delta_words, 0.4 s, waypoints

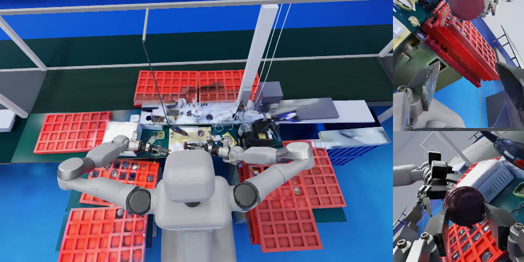R -75 1163 506, -98 7 21, 21 61 76, 43. L -188 1183 472, 96 25 -11, 12 -75 -65, 63. Camera 1544, -2 89 46, 100 2 0

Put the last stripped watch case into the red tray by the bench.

R left 7 up 30 near 18 tipaway 4 ccw 5 tipleft 13 close 14 L right 35 up 49 away 10 tipnear 8 ccw 8 tipright 12 open 1
